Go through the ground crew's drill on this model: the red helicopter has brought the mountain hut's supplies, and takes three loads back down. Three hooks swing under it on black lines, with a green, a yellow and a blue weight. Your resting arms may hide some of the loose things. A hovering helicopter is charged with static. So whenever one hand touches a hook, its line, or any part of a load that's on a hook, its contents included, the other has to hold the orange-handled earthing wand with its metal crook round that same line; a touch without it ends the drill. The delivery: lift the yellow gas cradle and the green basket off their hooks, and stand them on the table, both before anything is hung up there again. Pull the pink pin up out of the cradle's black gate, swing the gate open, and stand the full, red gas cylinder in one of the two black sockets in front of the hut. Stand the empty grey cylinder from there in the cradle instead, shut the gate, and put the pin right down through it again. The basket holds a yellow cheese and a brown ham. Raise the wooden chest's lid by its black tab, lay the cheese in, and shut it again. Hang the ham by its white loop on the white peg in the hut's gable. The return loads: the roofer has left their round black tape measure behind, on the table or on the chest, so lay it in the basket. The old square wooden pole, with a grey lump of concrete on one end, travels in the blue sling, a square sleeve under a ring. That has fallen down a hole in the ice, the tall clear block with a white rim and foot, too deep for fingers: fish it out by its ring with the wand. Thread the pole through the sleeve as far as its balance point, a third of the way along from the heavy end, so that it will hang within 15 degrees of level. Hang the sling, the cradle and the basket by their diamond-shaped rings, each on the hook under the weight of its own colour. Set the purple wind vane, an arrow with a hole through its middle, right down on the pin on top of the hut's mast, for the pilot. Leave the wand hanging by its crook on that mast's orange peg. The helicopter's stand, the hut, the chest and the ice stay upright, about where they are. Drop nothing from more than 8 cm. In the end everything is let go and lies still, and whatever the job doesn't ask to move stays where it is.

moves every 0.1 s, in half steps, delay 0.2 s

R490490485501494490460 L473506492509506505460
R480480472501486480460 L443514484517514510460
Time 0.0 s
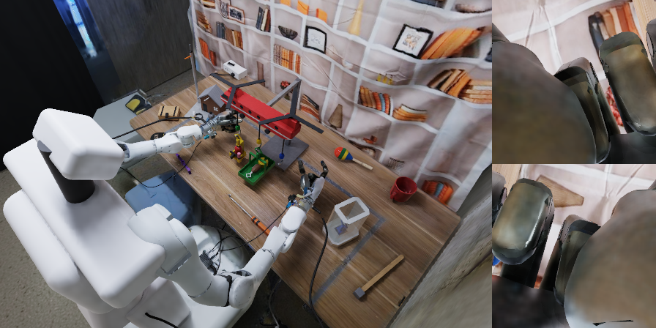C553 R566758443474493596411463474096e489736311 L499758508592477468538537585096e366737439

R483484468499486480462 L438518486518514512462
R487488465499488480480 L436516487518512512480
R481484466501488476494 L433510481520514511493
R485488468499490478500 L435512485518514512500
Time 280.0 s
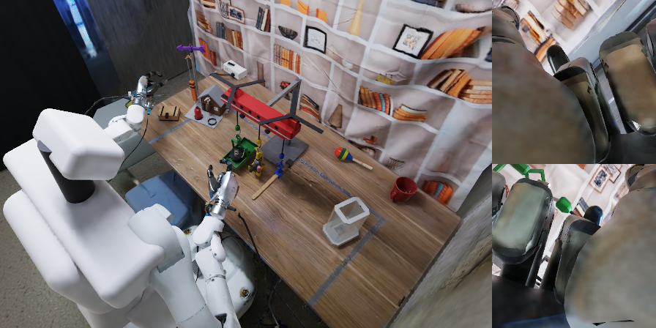C553 R472738427456519588411507454031e485721274 L401735553578514561438498579033e328731417

hold
hold
hold
hold
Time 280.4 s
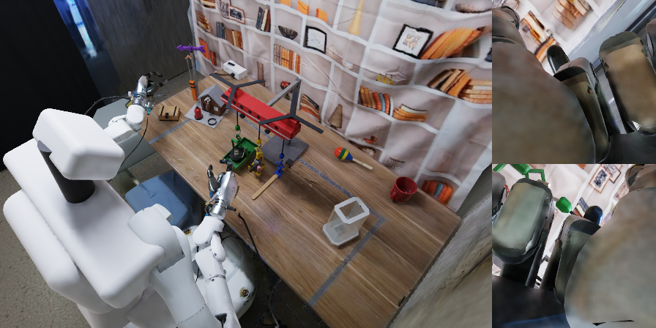C553 R472738427456519588411507454031e485721274 L402735552578514561438498579033e328731417

hold
hold
hold
hold
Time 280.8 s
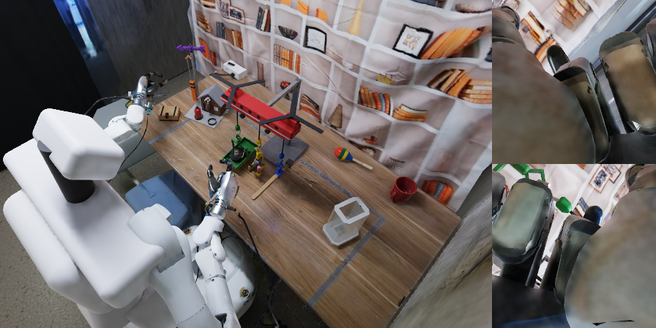C553 R472738427456519588411507454031e485721274 L402735552578514561438498579033e328731417

hold
hold
hold
hold
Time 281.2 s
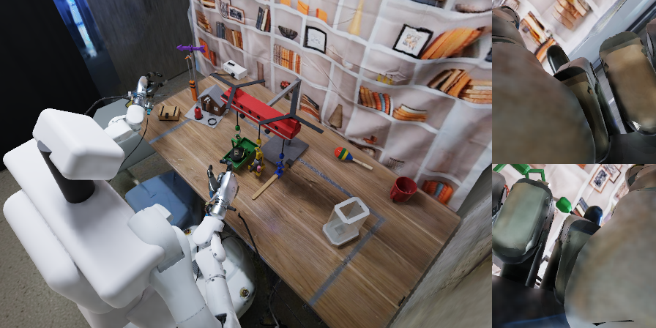C553 R472738427456519588411507454031e485721274 L402735552578514561438499579033e328731417

done
